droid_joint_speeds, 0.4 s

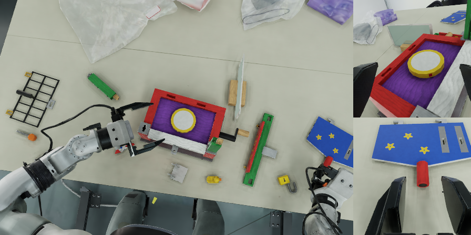R joints 15 -58 -15 -8 73 24 -18, 265 -386 45, 77 -31 -55, -38 -93 0, 35. L joints -32 75 -48 -16 -50 -17 -17, 292 63 133, 50 -85 -15, -86 -47 -22, 82. Camera 141 -16 837, 24 4 -97, 17 -98 0

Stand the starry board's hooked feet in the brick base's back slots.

[-0.38, 0.13, 0.30, 0.47, -0.26, -0.12, 0.19, 0.58, 0.00, 0.00, 0.00, 0.00, 0.00, 0.00, 0.00, 0.00]
